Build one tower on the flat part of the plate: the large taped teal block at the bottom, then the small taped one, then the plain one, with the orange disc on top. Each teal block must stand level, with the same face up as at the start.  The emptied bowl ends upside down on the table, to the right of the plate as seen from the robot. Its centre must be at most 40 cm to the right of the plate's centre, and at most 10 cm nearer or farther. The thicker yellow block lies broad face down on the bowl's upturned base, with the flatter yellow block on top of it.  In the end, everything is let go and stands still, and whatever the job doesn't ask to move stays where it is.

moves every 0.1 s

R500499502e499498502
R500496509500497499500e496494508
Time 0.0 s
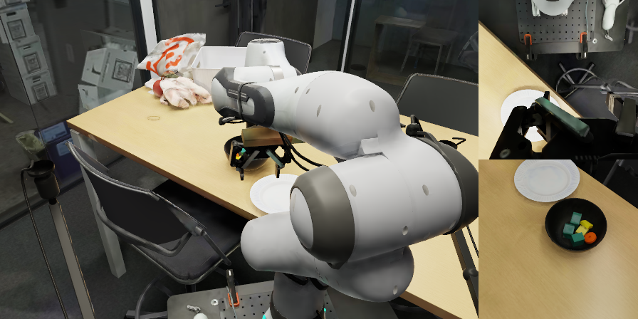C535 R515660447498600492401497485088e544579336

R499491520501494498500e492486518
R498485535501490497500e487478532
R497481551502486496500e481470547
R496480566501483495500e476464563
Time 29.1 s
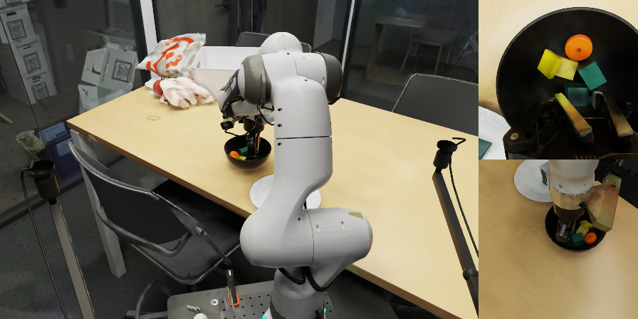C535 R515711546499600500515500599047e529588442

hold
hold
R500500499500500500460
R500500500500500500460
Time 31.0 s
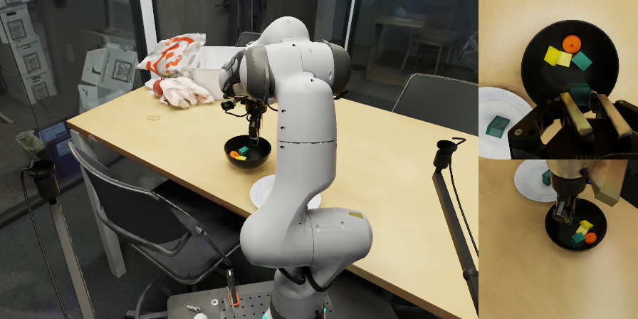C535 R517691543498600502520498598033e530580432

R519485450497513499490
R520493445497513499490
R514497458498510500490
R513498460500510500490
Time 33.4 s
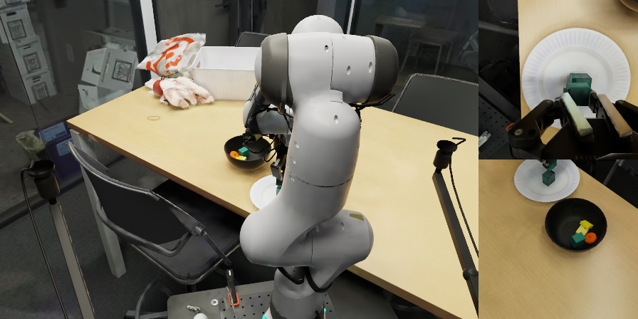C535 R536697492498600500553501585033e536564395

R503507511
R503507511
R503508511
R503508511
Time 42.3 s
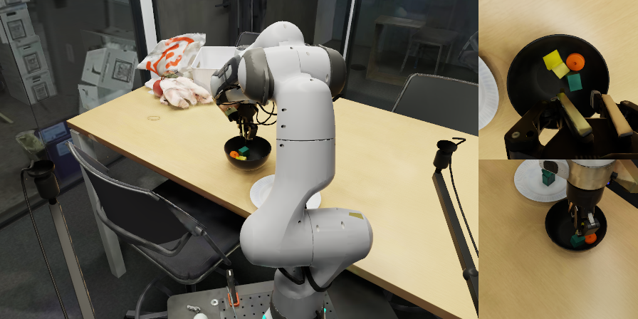C535 R507695551498600508457492590043e529583437

R497504502
R499502500
R502500499
R503498498
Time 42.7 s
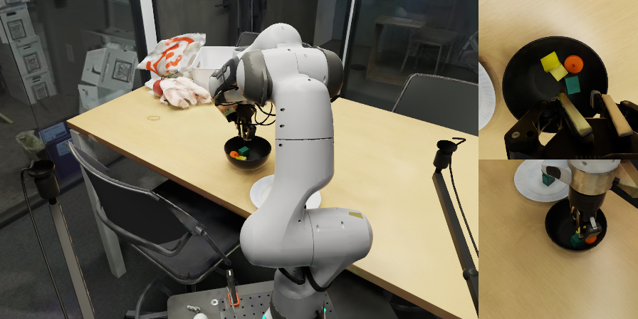C535 R507697551498600507457493590043e528585439

R502498498
R501498498
R500499498
R500499498
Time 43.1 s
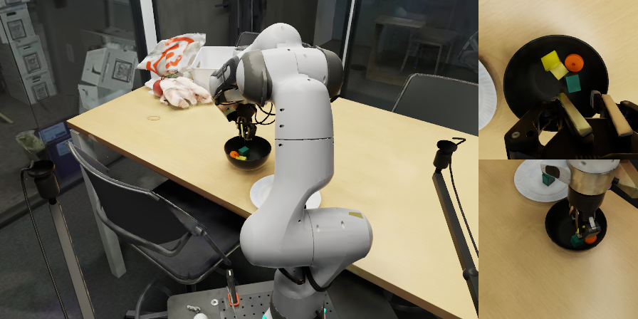C535 R507696551499600506458494590043e528585438

R500499498
R500499498
R500499498
R500499498
R500499498
R500499498
R500499498
R500499498
R500499498
R500499498
R500499498
R500500498
R500500498
R500500498
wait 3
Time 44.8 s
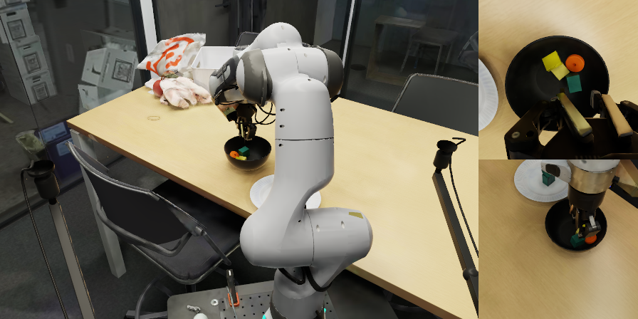C535 R507696551499600506457494590043e528584438

R500502501500496500500
R501504502500493500500
R501507504500486500500
R502510506500480500500
R502514507500482500500
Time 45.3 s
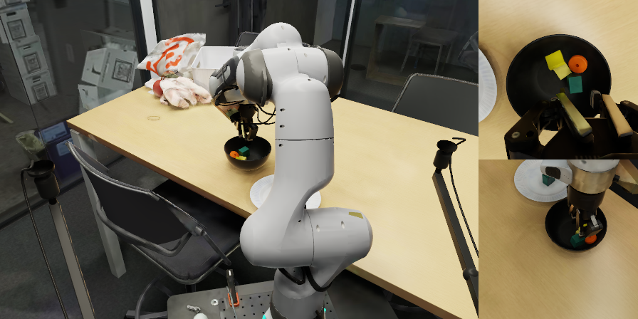C535 R507696550499600506448494585043e528584438

R502518509500486501500
R502523510501491501500
R500525511501494501500
R499522512502495501500
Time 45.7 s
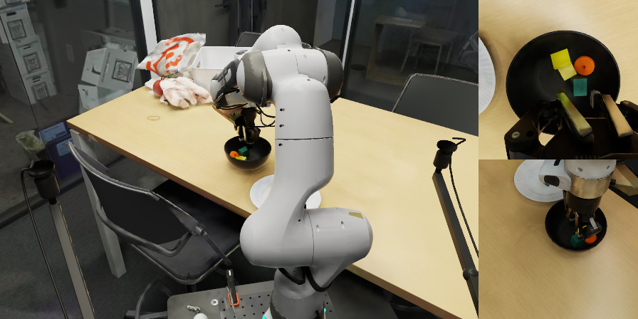C535 R508700549499600504442496581043e528586439

R498520513502496501500
R499518514503496501500
R499517514503497501500
R499515514503497501500
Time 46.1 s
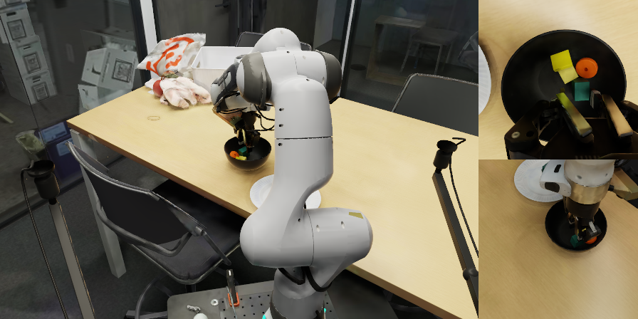C535 R508704549499600504442496581043e528587441

R499514514503497501500
R499514514503497501500
R499515514503497501500
R499515514503497501500
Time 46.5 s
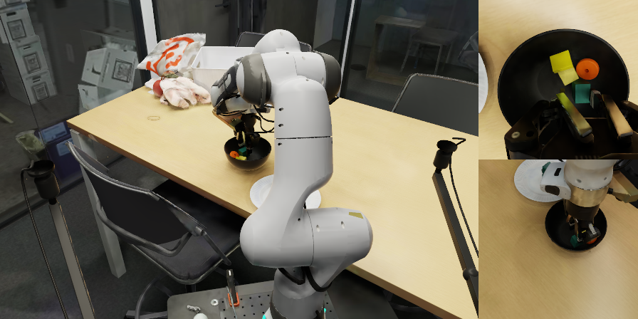C535 R508705550498600504442496581043e528588442

R500514513503497501500
R500514513503497501500
R500514513503497501500
R500514512502497501500
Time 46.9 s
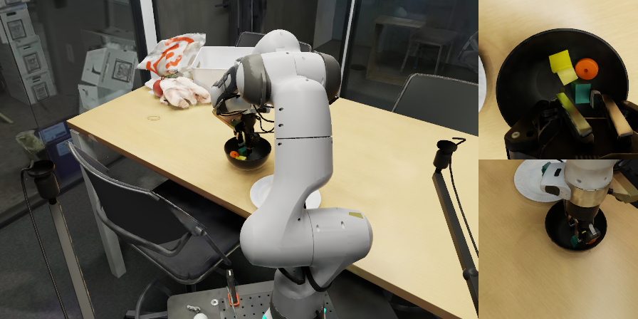C535 R507706550498600504442496581043e528588442

R500513512502497501500
R500512512502497501500
R500509512502497501500
R500504510
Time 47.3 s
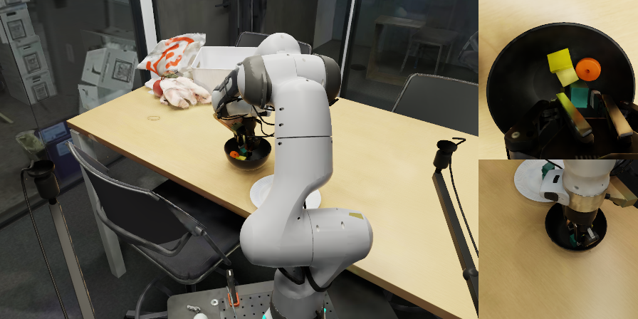C535 R508709551497600505440494580043e529590443

R499499508
R499497505
R499496502
R499498499
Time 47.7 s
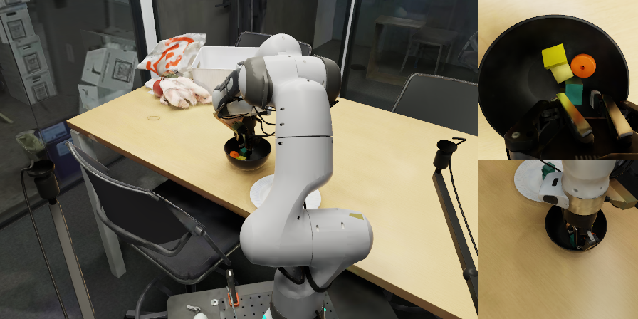C535 R507709554497600507439493579043e529591444

R500500498
R501500497
R501500497
R501500497
R501500497
R501500497
R501500497
R501500497
R501500498
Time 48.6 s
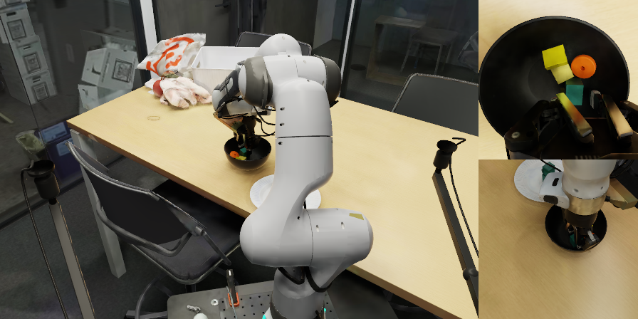C535 R507709553497600506439494579043e529591444

hold
hold
R501499499500501500460
R501499499500501500460
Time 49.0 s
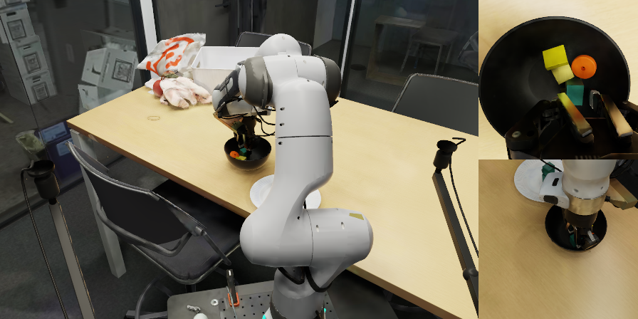C535 R507709553497600506439494579036e529591444

R500499499500501500460
R500499499500501500470
R500499499500501500475
R500499499500501500475
R500499499500501500475
hold
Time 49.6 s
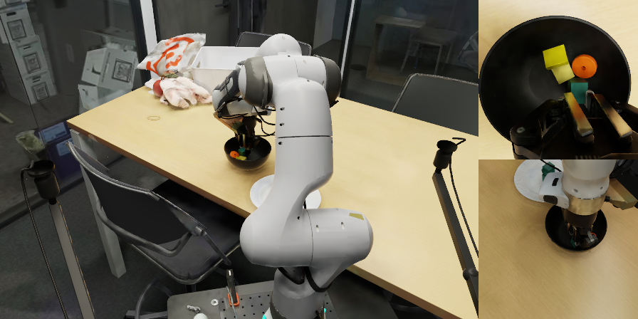C535 R508709553497600506439494579025e529591444

hold
hold
R500491499
R500483498
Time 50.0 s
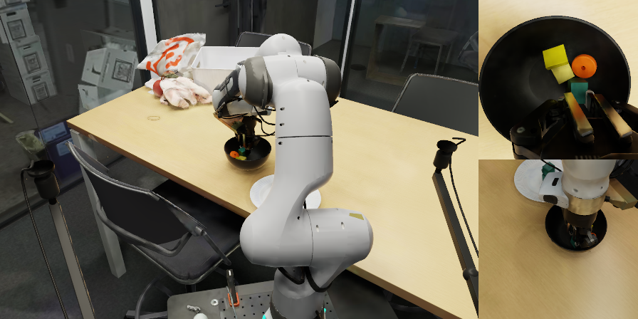C535 R508709553497600506440494580025e529590444

R500470497
R500459496
R501451494500498500490
R501447493500496500490
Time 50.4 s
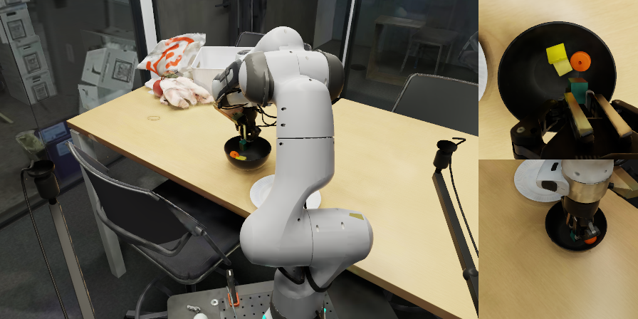C535 R509698552498600506440494580025e529586440

R507452480499493500490
R513459469498491500490
R518475458498490501490
R523487451498490501490
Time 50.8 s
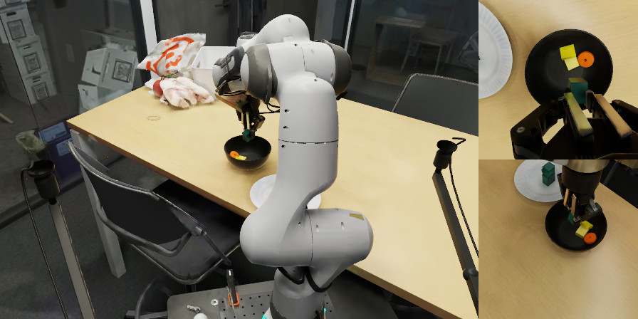C535 R512686546500600504435497576025e530579432

R525496448498490502490
R518499458499492502490
R517499460501492502490
R517499461502491502490
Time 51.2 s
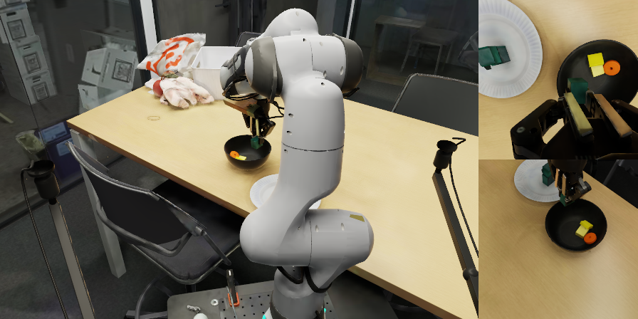C535 R519686533500600500431500572025e532573423

R519499459502490502490
R515498467502492502490
R516497467503492502490
R517497466503492502490
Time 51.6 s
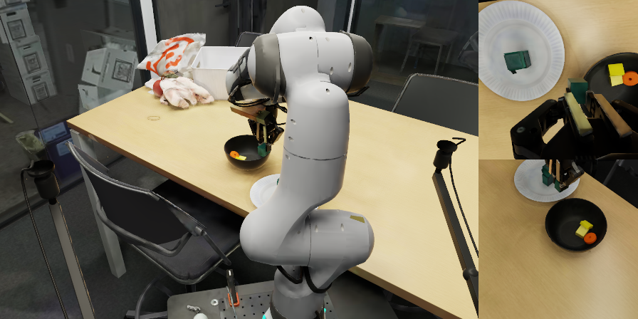C535 R524686522500600498426502567025e534569415

R520498462503491502490
R516498470503492502490
R517497469504492502490
R518497467504491502490
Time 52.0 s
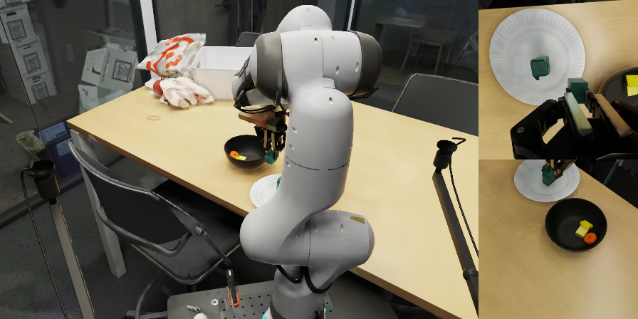C535 R530686511500600497422502563025e534566406

R519497466503491501490
R517497471504492501490
R514499476504493501490
R511502482504494501490
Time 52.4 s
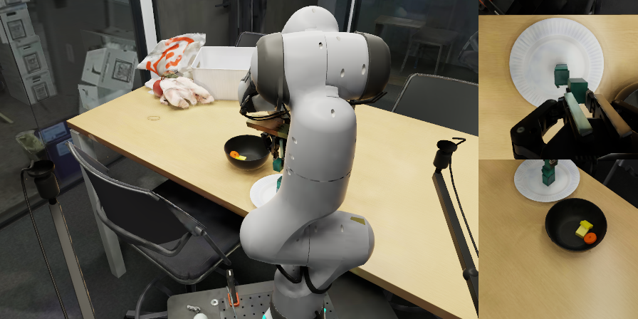C535 R535687501501600495419503559025e534564398

R509504486504494502490
R508505490504495502490
R507504494504495502490
R505502498505496501490
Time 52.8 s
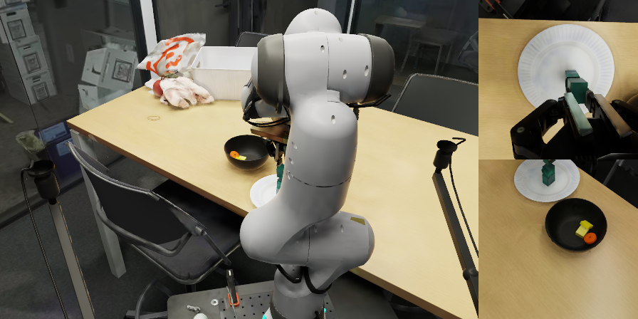C535 R537689496500600495418503557025e535564395

R503502502505497501490
R501504505505497501490
R501505507504497501490
R501506508504497501490
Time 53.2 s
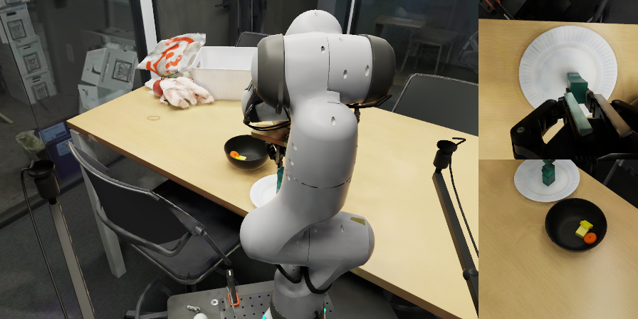C535 R537690495500600495417503556025e535564394

R501506509504497501490
R501505510504497501490
R501503510504497501490
R501502511504497501490
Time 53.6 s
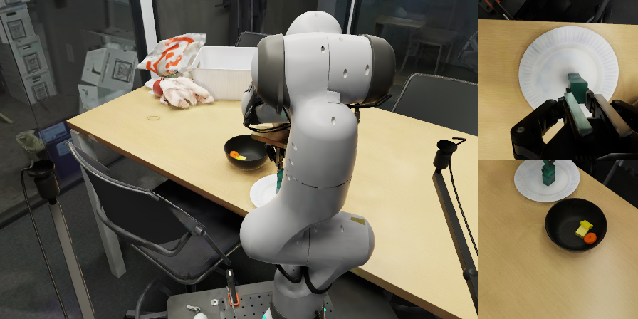C535 R537691494500600496417502556025e535564394

R501502511504497501490
R501502509503498501490
R500502506
R499502504
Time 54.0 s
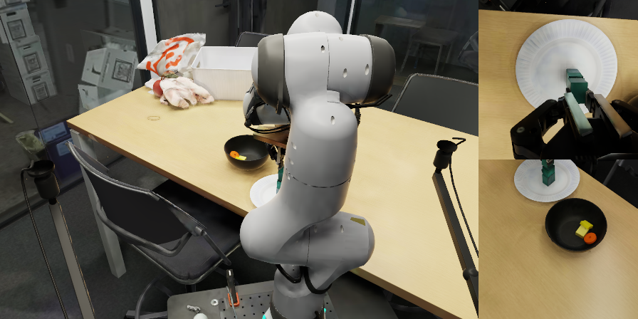C535 R538691497500600499416500555025e535564395

R498501502
R498500501
hold
hold
